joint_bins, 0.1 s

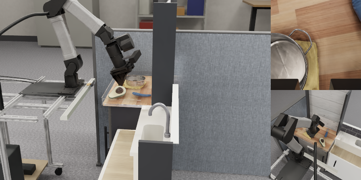R joints 2 74 34 -27 -5 14, 227 32 20, 39 10 -92, -17 -97 -18, 7. Camera 474 -1363 513, -12 93 -35, 99 13 0

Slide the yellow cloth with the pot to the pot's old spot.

125 129 128 127 127 124 0
